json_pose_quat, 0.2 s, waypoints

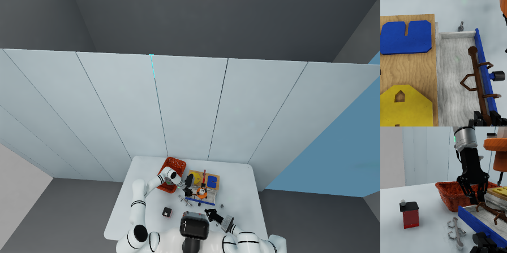R 233 -109 122, 53 79 -31, 84 -55 1, 3. L 348 9 127, -6 -43 -90, -99 17 -1, 18. Camera -67 14 1340, 68 2 -73, 5 -100 2
{"right": {"position": [0.233, -0.109, 0.122], "rotation": [0.277, -0.711, -0.385, -0.520], "gripper": 0.003}, "left": {"position": [0.348, 0.009, 0.127], "rotation": [0.165, 0.627, -0.747, 0.146], "gripper": 0.018}}

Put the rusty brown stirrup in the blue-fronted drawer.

{"right": {"position": [0.234, -0.093, 0.108], "rotation": [0.242, -0.747, -0.344, -0.514], "gripper": 0.002}, "left": {"position": [0.363, -0.002, 0.118], "rotation": [0.169, 0.627, -0.746, 0.145], "gripper": 0.000}}
